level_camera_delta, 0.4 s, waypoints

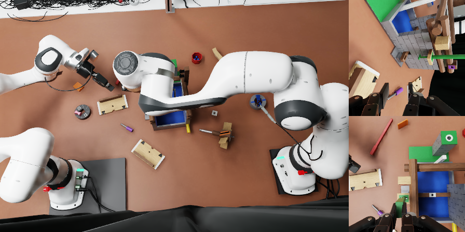R -153 894 454, -4 97 26, 99 1 13, 12. L -323 1039 535, 75 48 -45, 36 -87 -33, 35. Camera 1171, -1 94 35, 100 1 0

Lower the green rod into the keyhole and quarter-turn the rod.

R500528499500500500488 L500500500500500500501
